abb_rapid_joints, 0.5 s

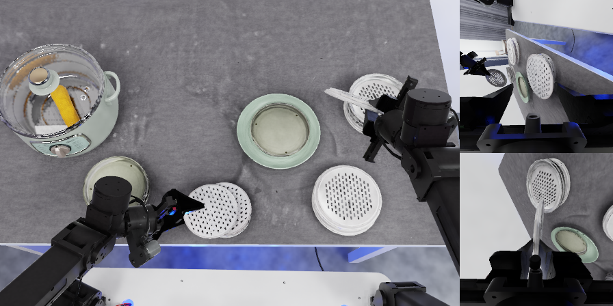R joints 2 74 53 -18 -7 111, 380 -270 186, 77 14 -62, -63 34 -70, 9. L joints -25 59 20 -4 41 121, 187 98 79, 23 -81 -53, -16 51 -85, 87. Camera -1 -3 884, 37 2 -93, 0 -100 -2
T_ROB_R: MoveAbsJ [1.9,73.6,53.3,-18.4,-6.9,111.4], vmax, fine, tool0;
T_ROB_R: g_MoveTo 8.9;
T_ROB_L: MoveAbsJ [-24.7,59.1,19.6,-4.4,40.5,121.1], vmax, fine, tool0;
T_ROB_L: g_MoveTo 87.4;

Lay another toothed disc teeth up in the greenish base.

T_ROB_R: g_MoveTo 0.0;
T_ROB_L: MoveAbsJ [-28.8,64.1,19.0,4.7,37.1,116.8], vmax, fine, tool0;
T_ROB_L: g_MoveTo 87.8;
